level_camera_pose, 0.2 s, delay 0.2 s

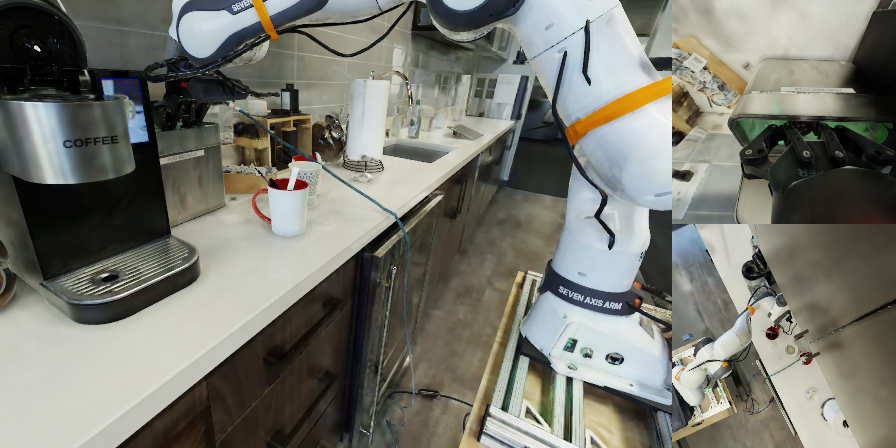R -354 158 788, -36 91 21, -47 3 -88, 37. Camera 342, 3 40 91, 100 -6 0
R411539447464591521453503412037

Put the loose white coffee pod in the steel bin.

R404551450468593516455500411006
